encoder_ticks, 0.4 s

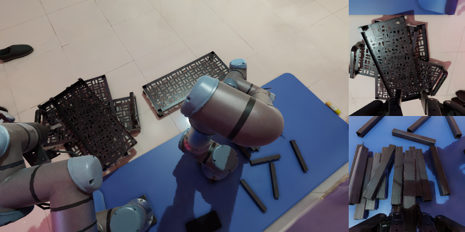R joints 27 -91 134 -118 -116 -58, 159 -501 83, -50 1 -87, 0 100 1, 22. L joints 71 -126 112 -102 -80 -15, 377 290 421, 45 2 -89, 1 100 3, 36. Camera -2 24 1003, 34 -20 -92, -51 -86 0
2356,1017,3572,709,724,1382,22,2857,620,3327,888,1133,1880,36

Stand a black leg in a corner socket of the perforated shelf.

2355,969,3538,789,724,1381,0,2857,620,3327,888,1133,1880,36
